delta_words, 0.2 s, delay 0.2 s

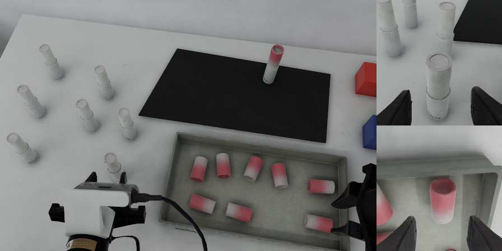R 252 613 157, -32 95 7, -23 0 -97, 38. L -135 596 211, 5 43 90, 100 -3 -4, 44. Camera 681, 0 88 47, 100 0 0

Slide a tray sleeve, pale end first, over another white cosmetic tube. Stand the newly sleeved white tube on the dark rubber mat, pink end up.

R tipaway 0 open 1 L left 1 down 8 near 1 tipleft 2 close 1
